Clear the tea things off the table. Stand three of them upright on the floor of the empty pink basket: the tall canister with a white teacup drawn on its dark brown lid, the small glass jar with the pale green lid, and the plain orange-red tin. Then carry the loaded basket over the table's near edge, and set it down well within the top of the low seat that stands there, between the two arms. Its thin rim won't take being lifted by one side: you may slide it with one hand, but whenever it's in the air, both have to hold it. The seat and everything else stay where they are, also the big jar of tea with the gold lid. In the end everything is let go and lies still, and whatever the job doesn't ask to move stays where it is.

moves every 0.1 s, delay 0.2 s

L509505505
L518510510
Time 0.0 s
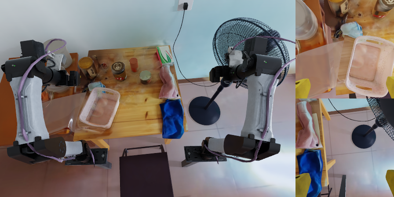C563 R588651355498588547600501502094 L412652351502590544600498500094

L535520520
L548525529501500500500
L555529536
L556531541502496500500
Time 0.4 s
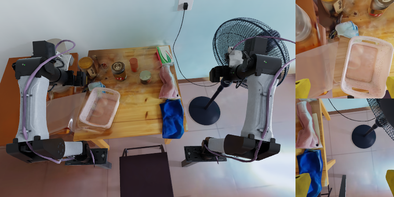C563 R588651355498588547600501502094 L423658355503591542600498495094

L556533544502494500500
L557532545503494500500
L558532544504494500500
L558531543504494500500
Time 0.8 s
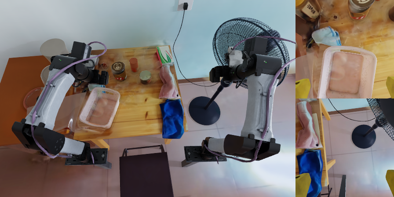C563 R588651355498588547600501502094 L444670366505592539600499492094

L559529544504494500500
L560525546505495499500
L562522547506496499500
L562522545506496499500
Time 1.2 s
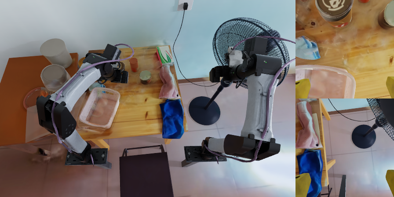C563 R588651355498588547600501502094 L465684377503593538600500492094

L558522541505497499500
L554522536504497499500
L543518529503497500500
L534514524502497501500
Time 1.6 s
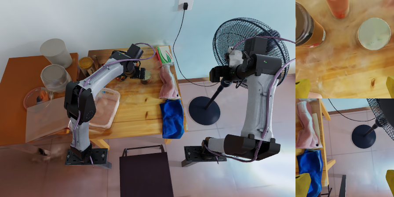C563 R588651355498588547600501502094 L485693389504591540600499492094

L522509514501498501500
L512506507500498502500
L503504501499498503500
L500503500499498503500
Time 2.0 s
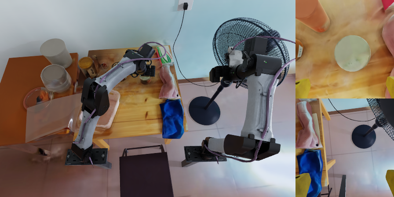C563 R588651355498588547600501502094 L496697395506590543600497492094

L499503498499498503500
L499504497499499503500
L499504498499499503500
L500504498499499503500
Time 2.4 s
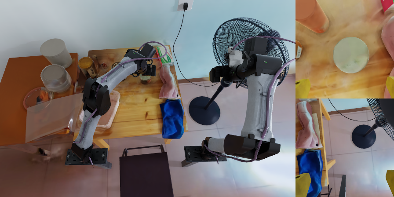C563 R588651355498588547600501502094 L496697396505590543600498493094

L500504498
L500503498
hold
hold
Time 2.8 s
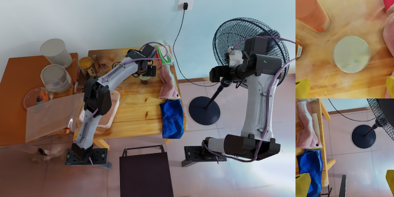C563 R588651355498588547600501502094 L496698395503591542600500494094

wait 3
L503510506
L506521511
L508532516
L510537520
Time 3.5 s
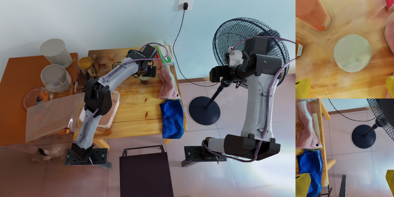C563 R588651355498588547600501502094 L496700396502591542600501494094

L508533522
L506526524503500498500
L503516520504501497500
L502511516504501497500
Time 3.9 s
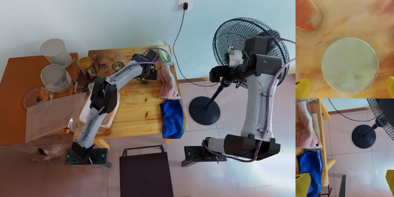C563 R588651355498588547600501502094 L499713399500592539600502494094

L500505512503501497500
L498505508
L497507505
L497507503
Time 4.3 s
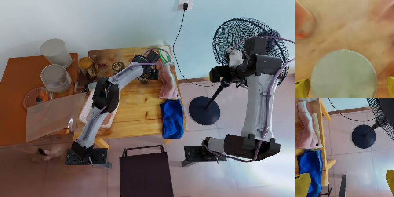C563 R588651355498588547600501502094 L500714402502590543600500495094

L497508502
L496508502
L496508501499501500495
L498507500499501500495
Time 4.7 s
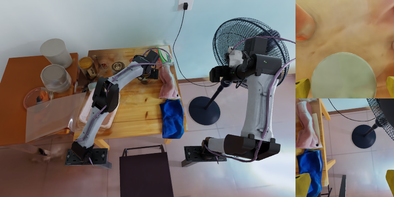C563 R588651355498588547600501502094 L500715403503590543600500494094

L501503500499501500493
L503501500500501500493
L502500499500501500493
L502497500500500499493
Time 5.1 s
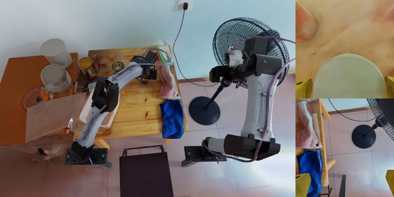C563 R588651355498588547600501502094 L499717403502591542600500494085

L502496500501500499493
L502496500501500500493
L501496500501500500493
L500496501501499500493
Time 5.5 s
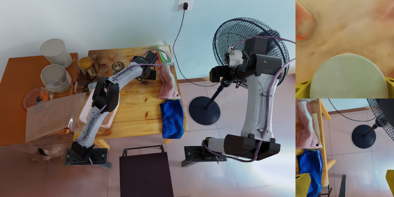C563 R588651355498588547600501502094 L499718403503591542600500493075

L499496501500499500495
L500496501500499500495
L500496501501499500506
L501497501
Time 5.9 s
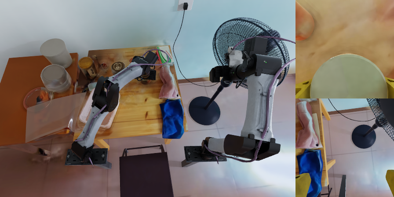C563 R588651355498588547600501502094 L499717403502591541600500493074

L500497502
L499497502
L500498502
L500498502
L500498502
L494485496501495500500
L488473490501491499500
L477450480500483499500
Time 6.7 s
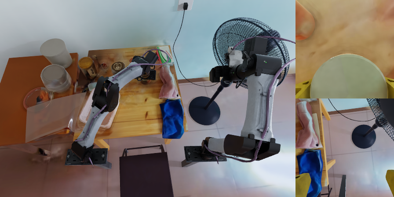C563 R588651355498588547600501502094 L499717403502591542600500494074

L468428470500478499500
L459412462502472499500
L453408455502468499500
L444424446501466500500
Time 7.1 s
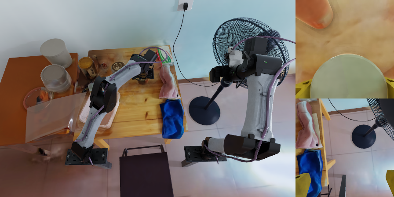C563 R588651355498588547600501502094 L492705398495592540599500512074

L436444437498466502500
L429472430496467503500
L426489429496467503500
L426500430498468502500
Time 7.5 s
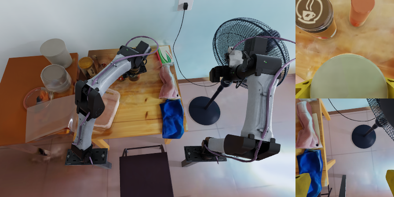C563 R588651355498588547600501502094 L477684383484591539591497542074

L427502435500468502500
L430503437502469501500
L433502440503470501500
L440503446502473501500
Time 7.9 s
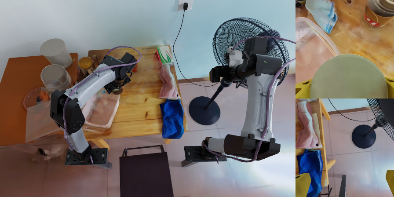C563 R588651355498588547600501502094 L455686362472592529574501568074

L446503452502476502500
L458503462500482503500
L467503467499487503500
L479502477498492503500
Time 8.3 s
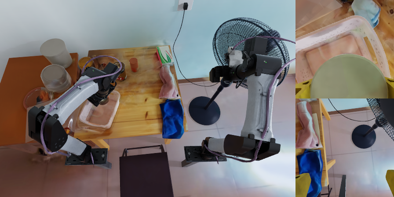C563 R588651355498588547600501502094 L438687349467591524554497584074

L485501483497495503500
L489501487497497504500
L490501487496498504500
L490501487496499504500
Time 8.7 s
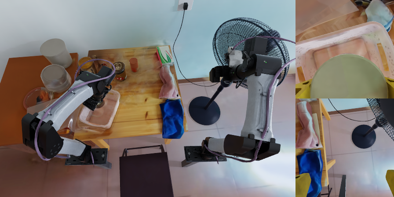C563 R588651355498588547600501502094 L436687347466591524549495587074

L490501487496499504500
L491501488496500504500
L493500491497500503500
L495499495
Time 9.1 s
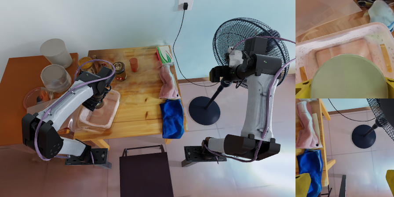C563 R588651355498588547600501502094 L434688345464591521548499588074

L498499498
hold
hold
hold
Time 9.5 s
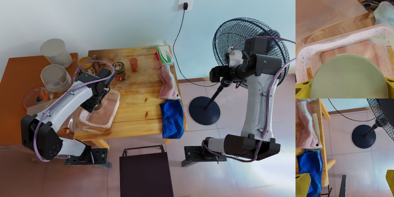C563 R588651355498588547600501502094 L433687343463591520548500588074

hold
L501500497
L501501493
L499512493
L497522495
L497535501
L498541508503500498500
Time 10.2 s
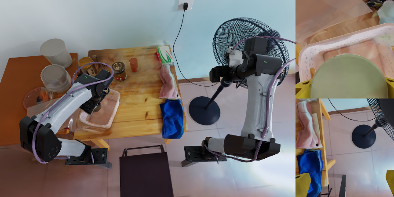C563 R588651355498588547600501502094 L431691340461591518548503588074

L498543513505500498500
L498544515505501497500
L500541517505502497500
L501538517504502498500
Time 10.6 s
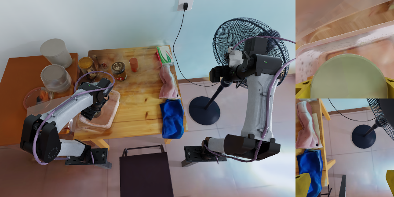C563 R588651355498588547600501502094 L428704338461591516546504589074

L503529517504502498500
L503522515504502498500
L503513513504502498500
L503509510503502498500
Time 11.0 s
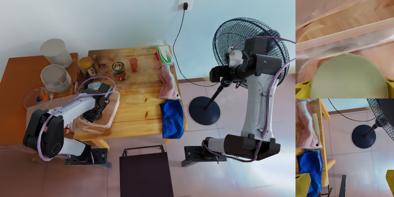C563 R588651355498588547600501502094 L427714340461590518547503588074

L503507507
L503506506
L503506505
L503506504
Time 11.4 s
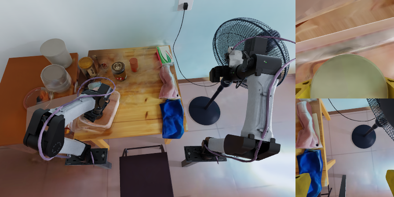C563 R588651355498588547600501502094 L427715341462590521547500588074

L502505503499501500514
L502503502499501500509
L502502501
hold
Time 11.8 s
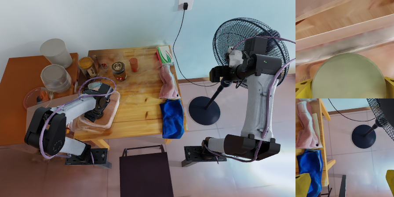C563 R588651355498588547600501502094 L428716343462590521548500588085

hold
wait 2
L502484500
L503468499
L505453500501507500500
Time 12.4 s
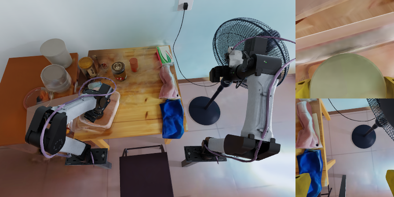C563 R588651355498588547600501502094 L428716342462590520548501588084

L505444499501515500500
L506447501500527501500
L507452505499536503500
L510463513498542504500
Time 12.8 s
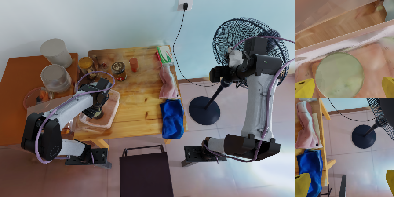C563 R588651355498588547600501502094 L429701345465590528557496582084

L512469521498546503500
L515476531499547502500
L517479539502548501500
L522483549504549500500
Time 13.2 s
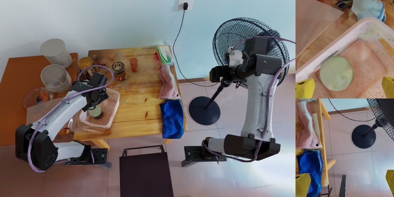C563 R588651355498588547600501502094 L431693350474590536584502554084

L525487557505551499500
L527490562506551498500
L528489564508551497500
L529487565509552496500
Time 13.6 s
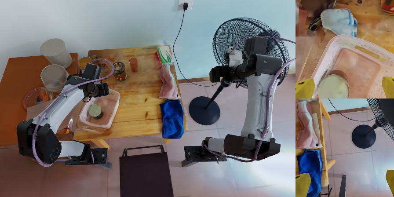C563 R588651355498588547600501502094 L435691363492591541599504512084

L530485565510552496500
L530485564510552495500
L530486561509552495500
L529487557508551494508
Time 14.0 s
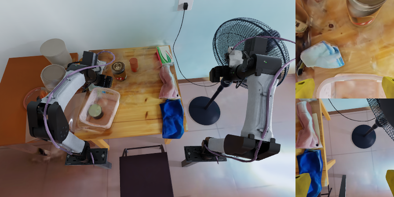C563 R588651355498588547600501502094 L440691382512590541595502467084

L529488551506550494508
L526491539504545494507
L524492529503540494500
L520494515501532494500
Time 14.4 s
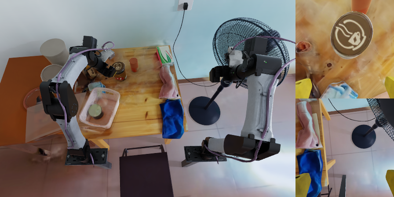C563 R588651355498588547600501502094 L446690403532588536571503430092

L517495507500525494500
L513496498499516494500
L511496494499510494500
L509496494499506494500
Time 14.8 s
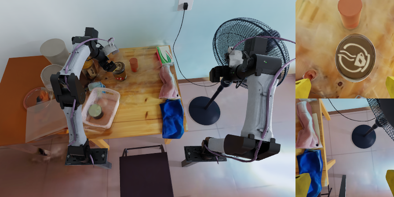C563 R588651355498588547600501502094 L450690409541587528551504414093

L508494498500504494500
L508494500500503494500
L507494501501502494500
L506495501501502495500
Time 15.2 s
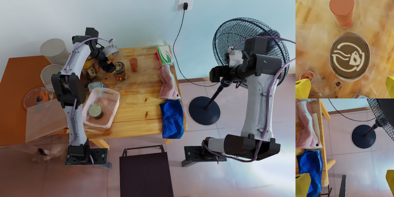C563 R588651355498588547600501502094 L450690407542587525548502412093

L504498501500501496500
L503499501
hold
hold
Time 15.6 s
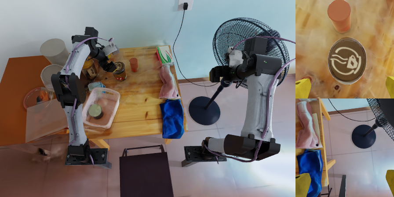C563 R588651355498588547600501502094 L452688407546585524547500412093

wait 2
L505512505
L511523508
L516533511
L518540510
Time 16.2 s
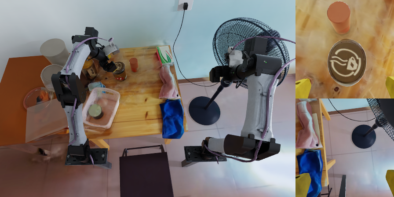C563 R588651355498588547600501502094 L452690408547585525547500411093

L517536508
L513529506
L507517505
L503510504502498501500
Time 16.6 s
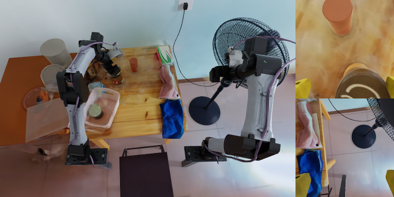C563 R588651355498588547600501502094 L457700410548585523546498411093

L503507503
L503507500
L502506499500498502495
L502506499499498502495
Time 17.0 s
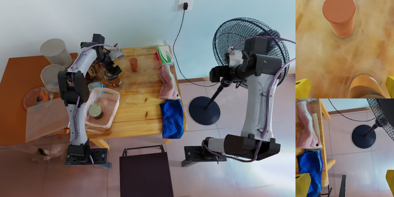C563 R588651355498588547600501502094 L457702411548584525546500411093

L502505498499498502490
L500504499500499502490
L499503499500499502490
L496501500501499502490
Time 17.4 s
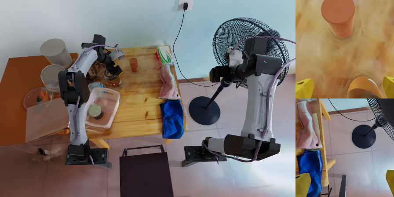C563 R588651355498588547600501502094 L458703411548584524547498412081

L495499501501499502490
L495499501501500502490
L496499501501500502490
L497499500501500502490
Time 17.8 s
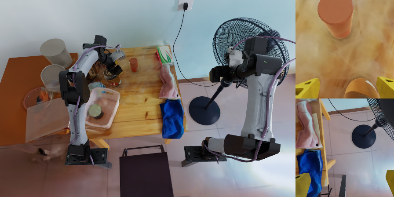C563 R588651355498588547600501502094 L459703410548584524547498412067

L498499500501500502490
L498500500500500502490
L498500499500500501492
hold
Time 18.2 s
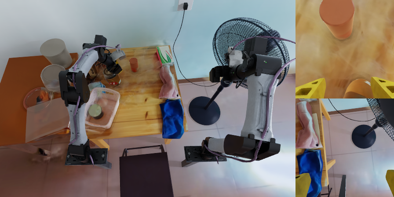C563 R588651355498588547600501502094 L459703411547584525547500412052

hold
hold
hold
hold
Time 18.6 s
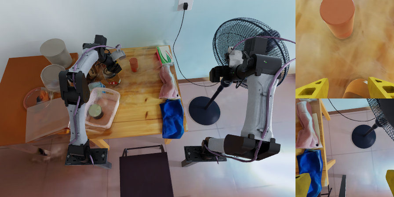C563 R588651355498588547600501502094 L459703411547585525547500412048

L501490499499500500540
L502479499499500500540
L500465497499502499527
L500453498501505497507
L486463487500506496500
